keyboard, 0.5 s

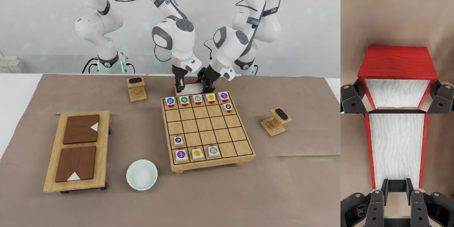R 55 807 743, -1 100 0, 15 0 -99, 30. L 157 845 759, -43 90 -6, 18 2 -98, 81. Camera 873, 1 81 59, 100 -2 0

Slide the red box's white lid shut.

R> r1 s1 z16 L> d1 f1 w1 z7
